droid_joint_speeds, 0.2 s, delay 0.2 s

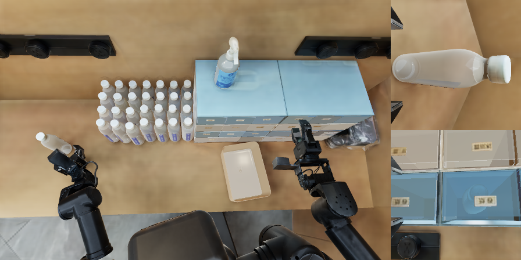R joints 75 -36 -44 -138 31 19 -6, 307 -528 286, 94 -28 -17, 17 -4 99, 55. L joints -1 7 7 -99 22 35 33, 528 389 81, 73 48 -48, 55 -84 -1, 88. Camera 158 -38 1029, 31 -14 -94, -30 -95 4

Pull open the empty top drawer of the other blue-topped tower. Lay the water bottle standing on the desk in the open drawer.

[-0.06, -0.07, 0.02, 0.03, -0.02, 0.03, 0.02, 0.48, -0.11, 0.02, 0.00, 0.21, -0.02, -0.10, -0.06, 0.18]
